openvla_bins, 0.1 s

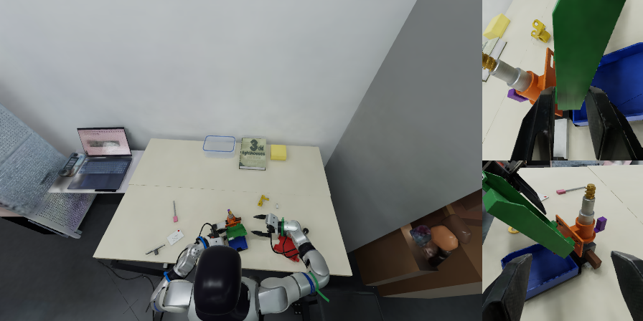R 61 291 905, -94 2 34, 19 -78 59, 60. L -67 333 920, 74 -20 64, 28 96 -2, 20. Camera 1021, -2 -62 -79

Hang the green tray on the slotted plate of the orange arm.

128 128 128 128 128 128 188 128 128 128 128 128 128 0
